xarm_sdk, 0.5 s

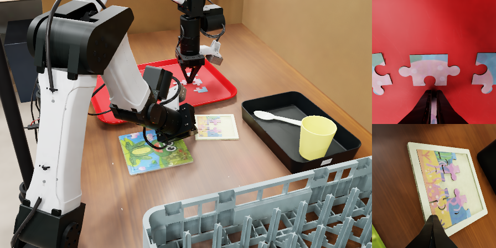R 334 85 18, 71 33 -63, 70 -45 56, 0. L 399 343 21, 0 0 -100, -2 -100 0, 7. Camera 101 -631 570, 23 78 -58, 96 -28 0
right.set_servo_cartesian([334.1, 85.4, 18.2, 138.3, -33.1, 83.1])
right.set_gripper_position(0)
left.set_servo_cartesian([399.4, 342.6, 21.0, -180.0, 0.2, -1.3])
left.set_gripper_position(65)

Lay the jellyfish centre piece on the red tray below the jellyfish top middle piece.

right.set_servo_cartesian([333.4, 85.8, 13.4, 139.2, -31.8, 82.5])
left.set_servo_cartesian([398.0, 342.4, 15.2, -180.4, 0.9, -1.5])
left.set_gripper_position(18)
